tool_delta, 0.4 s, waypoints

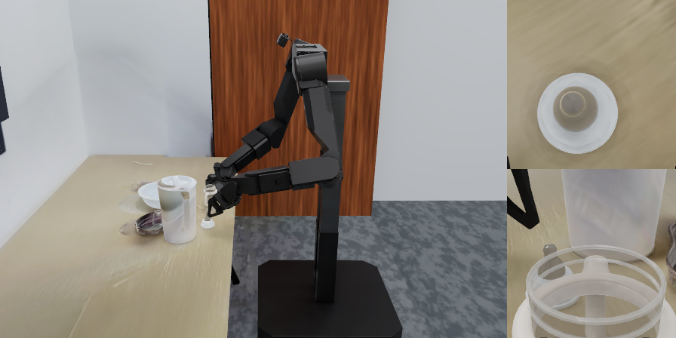R -170 784 1834, -28 5 -96, -96 0 28, 39. L -137 781 1683, -51 79 34, 56 0 83, 69. Base. Camera 846, 0 34 94, 100 0 0

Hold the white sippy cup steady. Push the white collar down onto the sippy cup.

R500500500500500500489 L493494506501498500502 B500500500
